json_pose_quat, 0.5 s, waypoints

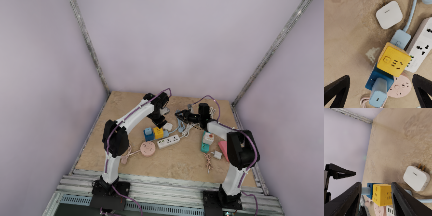R 441 -43 159, 32 88 -34, 18 -41 -89, 41. L 372 96 165, 15 -3 -99, -65 -75 -8, 87. Camera -90 42 871, 64 3 -77, 9 -100 3
{"right": {"position": [0.441, -0.043, 0.159], "rotation": [0.542, -0.819, 0.014, -0.187], "gripper": 0.041}, "left": {"position": [0.372, 0.096, 0.165], "rotation": [0.011, -0.933, 0.350, -0.079], "gripper": 0.087}}

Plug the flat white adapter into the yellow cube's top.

{"right": {"position": [0.388, -0.096, 0.249], "rotation": [0.669, -0.705, -0.052, -0.229], "gripper": 0.042}, "left": {"position": [0.421, 0.018, 0.089], "rotation": [-0.023, -0.979, 0.105, -0.172], "gripper": 0.088}}
